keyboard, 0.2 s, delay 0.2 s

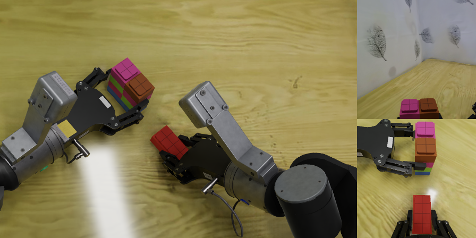R 158 692 234, -42 78 46, 73 -1 68, 32. L 70 663 314, 72 16 67, 68 0 -73, 63. Camera 713, 21 90 37, 97 -23 0

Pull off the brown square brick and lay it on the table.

R> a4 r34 w7 z16 L> x40
